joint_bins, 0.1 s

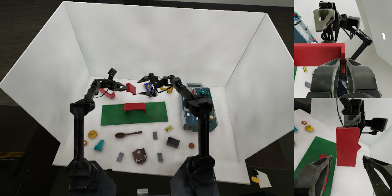R joints 9 34 -8 78 69 -138, 492 -2 233, 6 94 -33, 92 8 39, 65. L joints -1 57 -32 -90 112 52, 477 80 256, -36 -92 16, -39 30 87, 6. Camera -167 -8 1059, 57 -4 -82, -6 -100 1

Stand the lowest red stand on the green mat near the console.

128 128 128 128 128 128 255 128 128 128 128 128 128 0
